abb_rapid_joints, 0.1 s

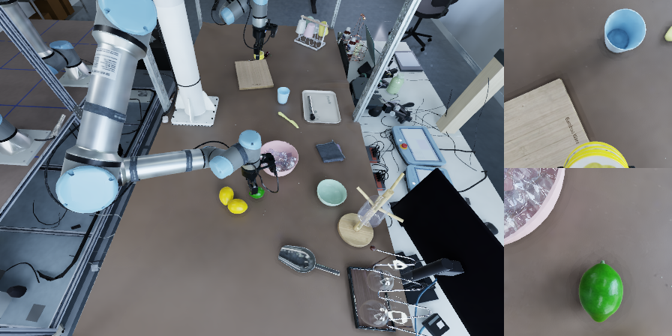R joints 55 -104 110 -66 124 26, 379 -593 101, 0 -1 -100, 32 -95 0, 76. L joints -38 -118 -127 -64 -115 -49, 374 226 251, 0 0 -100, -22 -98 0, 59. Camera 421 -1127 1002, -4 57 -82, 100 7 0
T_ROB_R: MoveAbsJ [54.8,-104.2,109.8,-65.9,124.5,26.1], vmax, fine, tool0;
T_ROB_R: g_MoveTo 75.5;
T_ROB_L: MoveAbsJ [-38.2,-118.3,-127.0,-64.4,-115.4,-49.0], vmax, fine, tool0;
T_ROB_L: g_MoveTo 59.2;

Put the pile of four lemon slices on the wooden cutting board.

T_ROB_R: g_MoveTo 75.6;
T_ROB_L: MoveAbsJ [-34.0,-105.3,-123.3,-82.6,-112.7,-53.9], vmax, fine, tool0;
T_ROB_L: g_MoveTo 45.0;
